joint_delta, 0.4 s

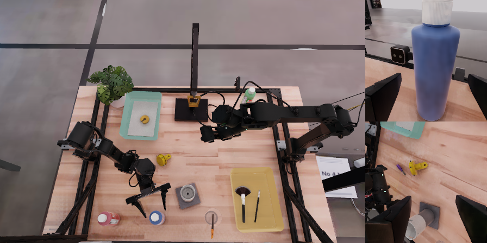R joints -2 85 77 -47 -1 69, 8 -74 232, 0 58 -82, 33 -77 -54, 49. L joints -17 114 31 63 49 15, -246 133 85, -91 -35 -23, -36 93 0, 76. Camera -296 12 1025, 43 2 -90, 1 -100 -1

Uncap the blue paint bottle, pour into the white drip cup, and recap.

R500500500500500500501 L487514513508487491501
